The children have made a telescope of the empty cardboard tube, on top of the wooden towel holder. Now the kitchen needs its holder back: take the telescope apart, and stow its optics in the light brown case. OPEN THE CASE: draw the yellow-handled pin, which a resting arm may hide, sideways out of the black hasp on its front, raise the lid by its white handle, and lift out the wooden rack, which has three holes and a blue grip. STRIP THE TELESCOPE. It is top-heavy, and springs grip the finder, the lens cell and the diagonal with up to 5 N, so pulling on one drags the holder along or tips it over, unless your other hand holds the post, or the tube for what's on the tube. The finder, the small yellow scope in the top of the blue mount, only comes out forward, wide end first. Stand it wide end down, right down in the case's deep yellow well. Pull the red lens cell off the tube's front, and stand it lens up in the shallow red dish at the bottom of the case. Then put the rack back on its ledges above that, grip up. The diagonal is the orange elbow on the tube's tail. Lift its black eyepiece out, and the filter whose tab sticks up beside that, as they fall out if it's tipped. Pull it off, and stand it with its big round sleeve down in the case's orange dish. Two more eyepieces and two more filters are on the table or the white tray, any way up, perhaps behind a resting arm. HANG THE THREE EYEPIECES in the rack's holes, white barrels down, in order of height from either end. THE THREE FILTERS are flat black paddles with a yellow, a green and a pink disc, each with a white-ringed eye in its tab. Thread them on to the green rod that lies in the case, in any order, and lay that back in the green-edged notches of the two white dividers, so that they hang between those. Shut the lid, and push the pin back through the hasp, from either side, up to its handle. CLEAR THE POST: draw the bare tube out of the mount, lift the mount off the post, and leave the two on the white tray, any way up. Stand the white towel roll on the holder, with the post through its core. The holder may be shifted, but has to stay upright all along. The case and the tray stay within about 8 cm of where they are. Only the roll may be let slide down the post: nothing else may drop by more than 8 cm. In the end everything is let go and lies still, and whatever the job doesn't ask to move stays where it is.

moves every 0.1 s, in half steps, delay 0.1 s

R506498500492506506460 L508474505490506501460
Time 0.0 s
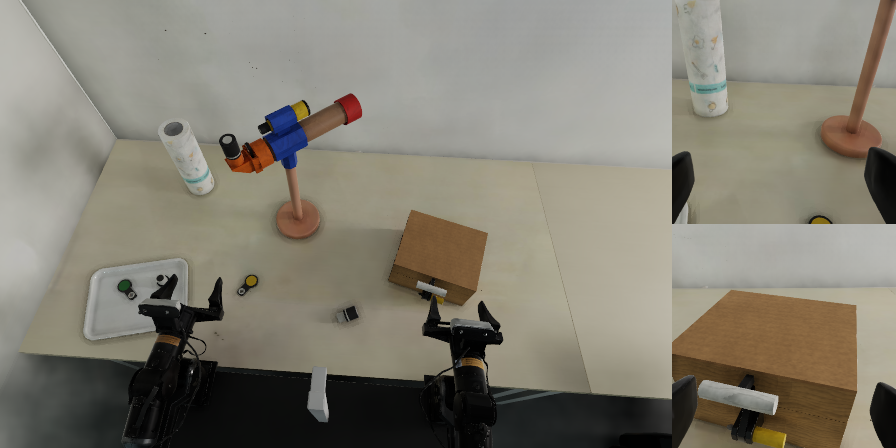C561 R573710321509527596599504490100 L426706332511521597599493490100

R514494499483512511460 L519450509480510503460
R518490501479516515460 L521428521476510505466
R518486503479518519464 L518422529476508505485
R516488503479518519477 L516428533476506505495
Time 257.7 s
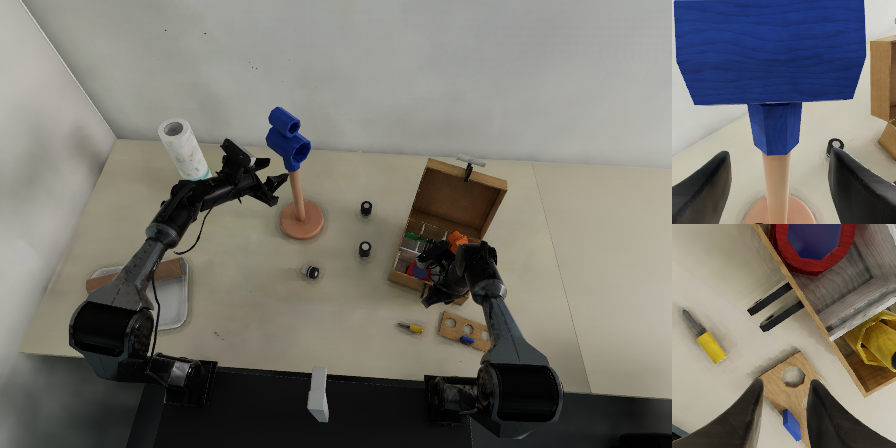C561 R571725329501600503583498556025 L470679388564542565572499430056

R557538452498448498500 L500492506502496496500
R540526467498464498500 L500492506
R536528466498464498500 L500494506
R540530461498464498500 L500494504
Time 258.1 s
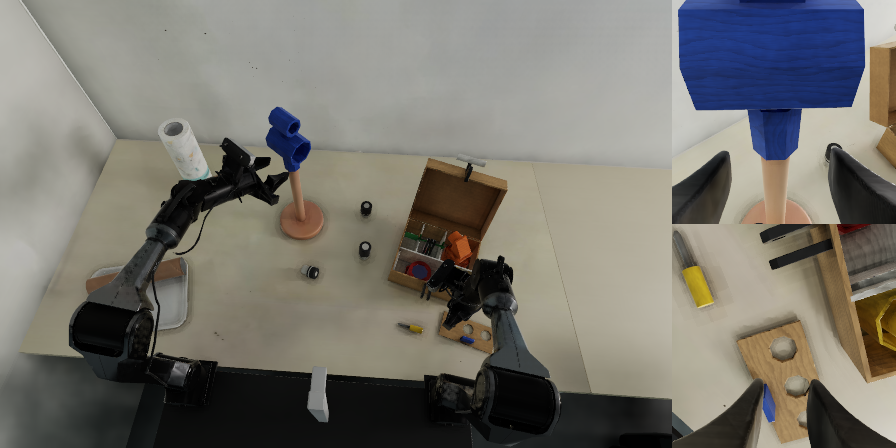C561 R579731323501600501566499575025 L470678389564541565572498431056

R536528462498468500500 L500496502
R530526462498470500500
R526524464498472500500
R522522467498474500500
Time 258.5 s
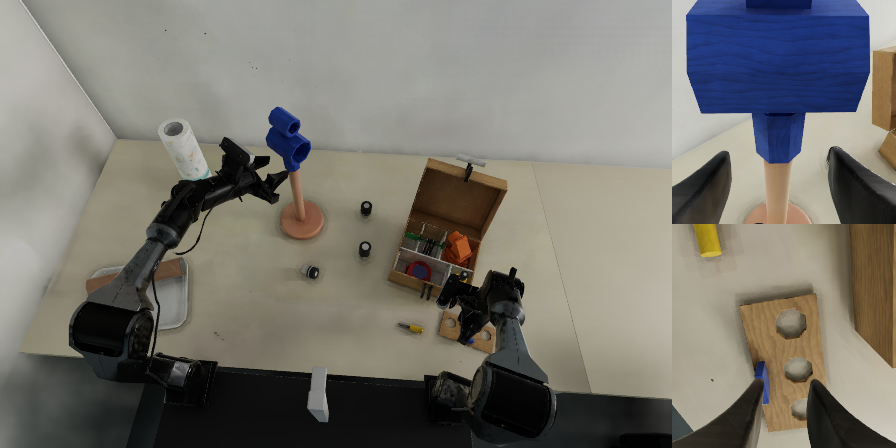C561 R584735317500600500553500585025 L470678389563540566573498432056

R516518471498478500500
R513514477500482500500
R511512479500486500500
R507512482500488500500
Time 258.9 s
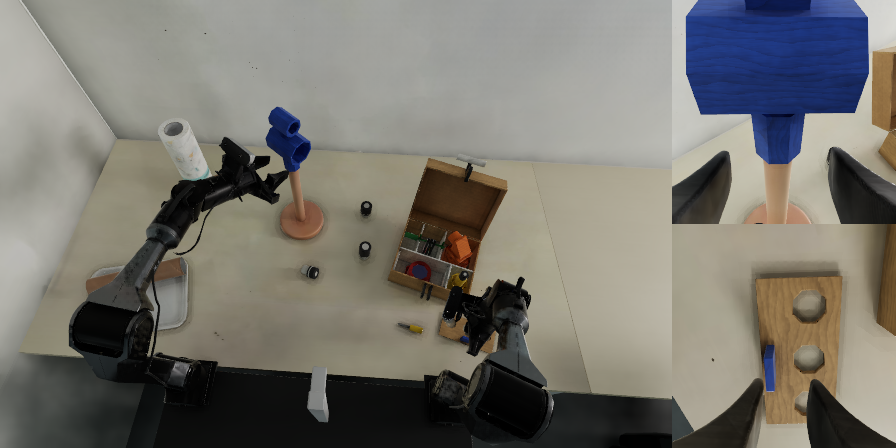C561 R587738313500600500543500590025 L470678389563540566573498432056

R505512482498488500500
R505510482498488502500
R505510482498488502500
R505510484498490500500
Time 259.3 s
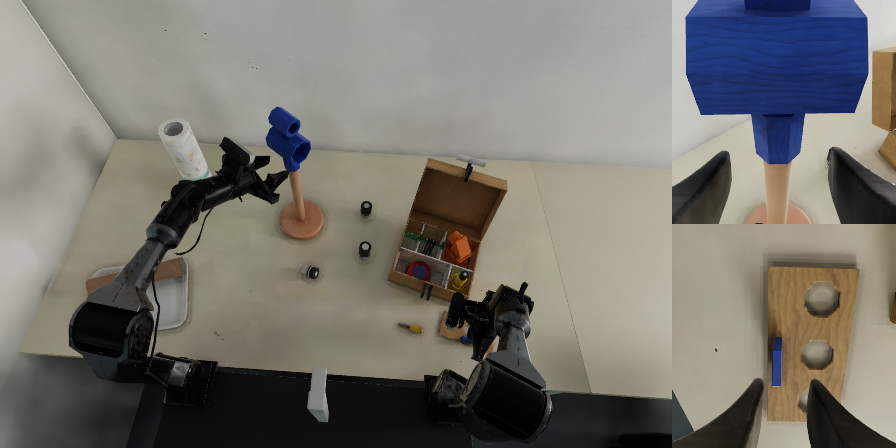C561 R589739311500600500537500593025 L470678389563540566573498432056

R501508488
R500504492
R500502492
R500502492
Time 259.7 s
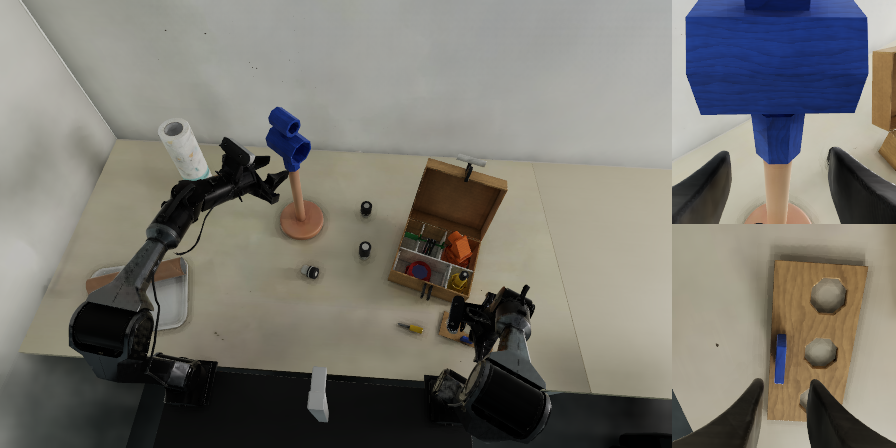C561 R589740310500600500534500594025 L470678389563540566573498432056

R498502494
R498502496
hold
hold
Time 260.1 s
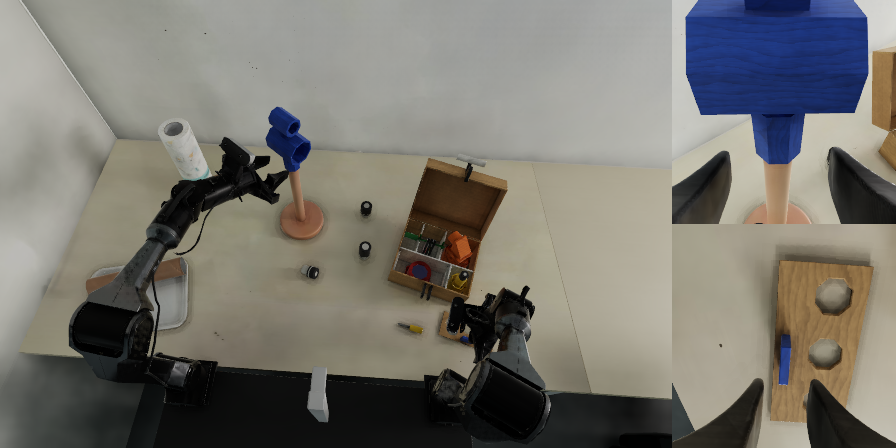C561 R589740309500600499534501594025 L470678389563540566573498432056

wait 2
R498522502502502500500 L511506511
R498542502 L519510521
R498550504504504500500 L524514527
R498544504 L524520531
